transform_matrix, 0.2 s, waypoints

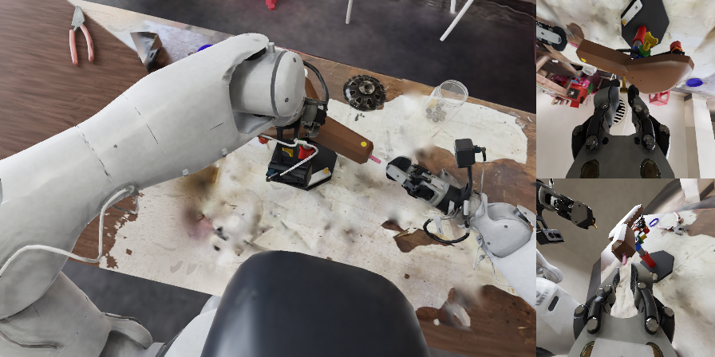R 458 -177 216, 36 93 -2, 71 -29 -64, 18. L 470 22 316, 33 -28 -90, 8 96 -27, 12. Camera 159 27 868, 31 7 -95, 22 -98 0
right matrix: 0.607 0.710 0.357 0.458 -0.213 -0.288 0.934 -0.177 0.766 -0.643 -0.024 0.216; gripper: 0.018
left matrix: -0.939 0.075 0.334 0.470 -0.024 0.959 -0.282 0.022 -0.342 -0.273 -0.899 0.316; gripper: 0.012

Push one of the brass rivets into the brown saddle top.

right matrix: 0.838 0.414 0.357 0.458 -0.307 -0.185 0.934 -0.177 0.452 -0.892 -0.028 0.215
left matrix: -0.949 0.045 0.311 0.521 -0.064 0.942 -0.330 0.062 -0.308 -0.333 -0.891 0.334; gripper: 0.000
